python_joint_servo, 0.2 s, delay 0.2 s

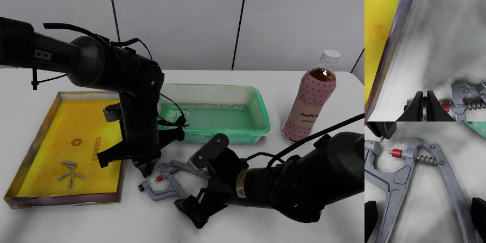R joints 41 113 -36 -13 -26 4, 284 -33 16, 45 53 -72, 76 -65 0, 98. L joints -37 120 -81 2 56 -65, 316 74 29, -3 2 -100, 45 -89 -3, 3. Camera 15 2 445, 73 0 -68, 1 -100 1
right.servo_j([0.712, 1.976, -0.623, -0.223, -0.450, 0.077])
right.gripper.move(0.098)
left.servo_j([-0.651, 2.102, -1.420, 0.026, 0.983, -1.128])
left.gripper.move(0.003)

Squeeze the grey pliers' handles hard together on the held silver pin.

right.gripper.move(0.099)
left.servo_j([-0.656, 2.116, -1.409, 0.026, 0.947, -1.135])
left.gripper.move(0.000)
